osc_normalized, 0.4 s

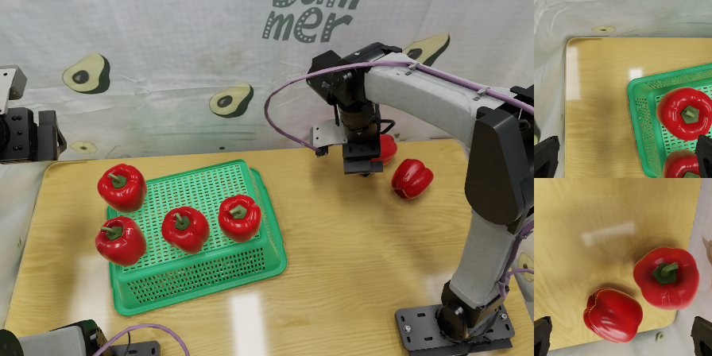R 321 -208 125, 8 -31 -95, 97 -18 14, 89. L 276 345 299, 45 -4 -89, -4 -100 2, 89. Camera -103 38 773, 51 -6 -86, -12 -99 0

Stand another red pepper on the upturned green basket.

[0.142, -0.177, -0.079, -0.278, -0.016, 0.387, -1.00, 0.000, 0.000, 0.000, 0.000, 0.000, 0.000, -1.00]
